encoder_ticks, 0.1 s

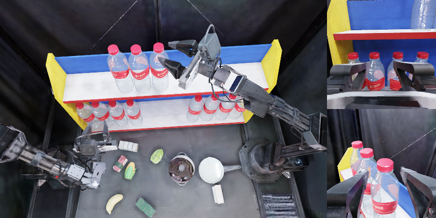R joints -22 -12 -11 -31 25 28, 222 -22 559, 55 83 0, 83 -55 1, 49. L joints -25 -11 43 74 112 -124, 114 247 286, 100 4 -1, 4 -100 -2, 45. Camera -169 -8 1038, 41 0 -91, -3 -100 -1
1800,1916,1918,1694,2330,2365,49,1765,1918,2534,2894,3327,640,45

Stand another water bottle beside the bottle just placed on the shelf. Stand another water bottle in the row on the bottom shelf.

1793,1955,1880,1713,2325,2352,50,1765,1918,2534,2894,3327,640,45
